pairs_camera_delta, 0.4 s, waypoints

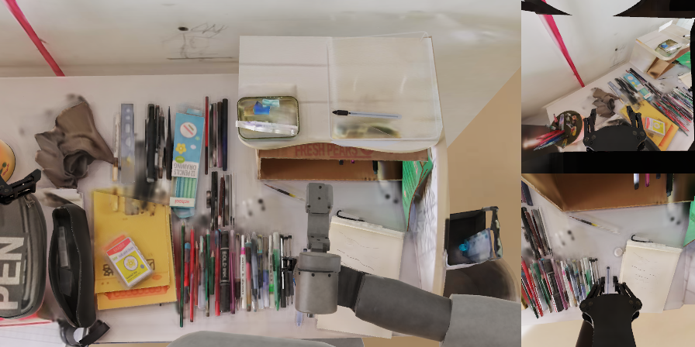R 80 155 1131, 1 3 100, 100 5 -1, 20. L -379 -15 993, 43 -50 75, 86 47 -18, 72. Camera 1159, 0 -27 -96

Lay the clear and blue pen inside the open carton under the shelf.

R: position x=+1 y=+4 z=+6 rotation rx=-0.4 ry=+0.8 rz=+2.8 grip=+1
